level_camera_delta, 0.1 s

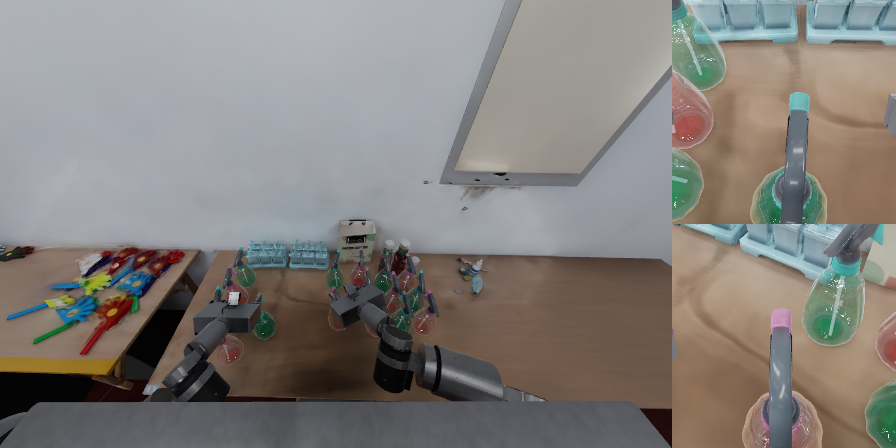R 22 644 390, -38 58 72, 89 0 46, 78. L -290 637 360, 1 57 82, 100 0 -1, 78. Base. Camera 895, 0 66 75, 100 0 0

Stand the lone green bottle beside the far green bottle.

R500500500500500500499 L502503501500501500474 B500500500
